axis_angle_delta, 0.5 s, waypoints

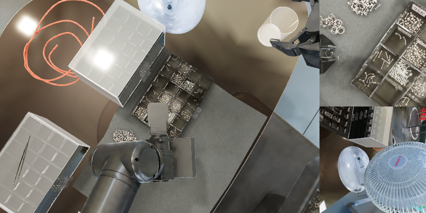R 196 -349 234, 82 10 -56, 14 -99 4, 105. L 238 46 13, 1 0 -100, -82 -58 0, 13. Camera 234 52 976, 9 -13 -99, -84 -55 0

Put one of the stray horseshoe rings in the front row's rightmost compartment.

right position: 0.0 0.0 0.0
left position: -0.3 0.0 3.5; rotation: -0.33 0.50 0.80 0.1; gripper: 0.0
